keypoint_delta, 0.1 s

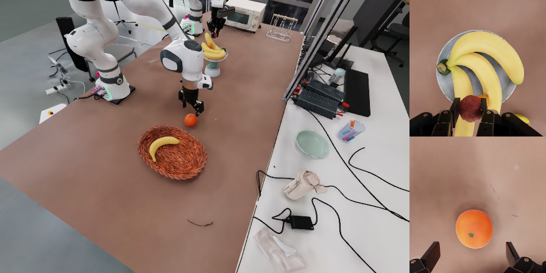R -35 666 640, 0 100 0, 78 0 -63, 89. L 98 510 1189, 0 100 1, -81 0 -59, 32. Camera 768, 5 81 58, 100 -6 0

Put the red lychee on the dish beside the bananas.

R500500500500500500500500500 L498525496496501496504501501
